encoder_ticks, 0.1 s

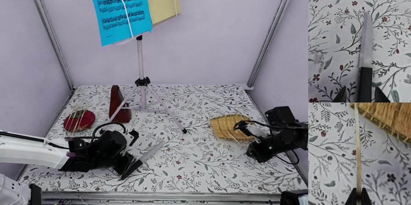R joints 6 57 34 -46 -11 -20, 206 -345 79, 33 21 -92, 47 -88 -4, 4. L joints -62 81 35 -6 -13 -20, 191 116 68, 49 -43 -76, -63 -77 3, 37. Camera -177 8 663, 76 2 -65, 2 -100 -2
2114,2702,2436,1525,1927,1819,4,1337,2964,2447,1976,1895,1825,37

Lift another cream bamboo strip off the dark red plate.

2095,2728,2451,1553,1957,1865,0,1422,2910,2441,1872,1901,1803,38
